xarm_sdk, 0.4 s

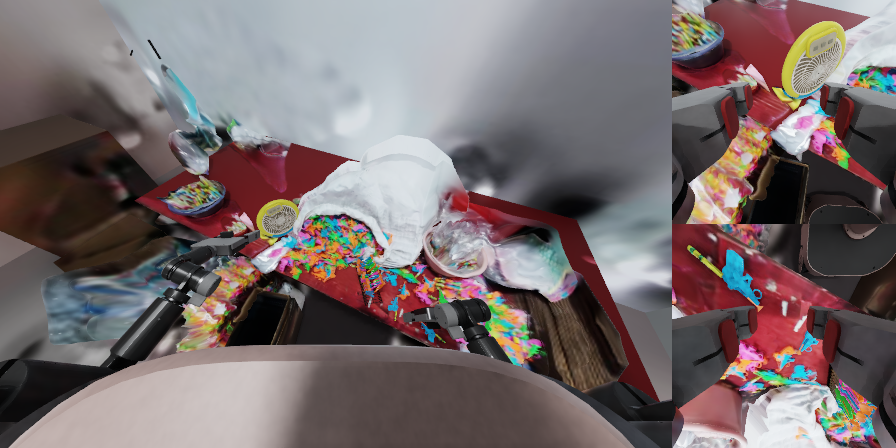R 292 -387 60, 17 3 -99, 5 100 4, 81. L 615 427 267, 75 3 -66, 3 -100 -1, 106. Base. Camera 79 -2 1006, 63 -1 -77, 0 -100 2
right.set_servo_cartesian([292.3, -387.3, 60.0, 177.8, 9.6, 177.0])
right.set_gripper_position(648)
left.set_servo_cartesian([614.9, 426.8, 267.3, -179.1, -48.9, 0.8])
left.set_gripper_position(850)
base.move(0.0, 0.0, 0.0)

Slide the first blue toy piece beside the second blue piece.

right.set_servo_cartesian([330.1, -326.3, 47.5, 179.1, 7.7, 161.5])
right.set_gripper_position(646)
left.set_servo_cartesian([614.6, 427.3, 267.2, -179.1, -48.8, 0.8])
base.move(0.0, 0.0, 0.1)
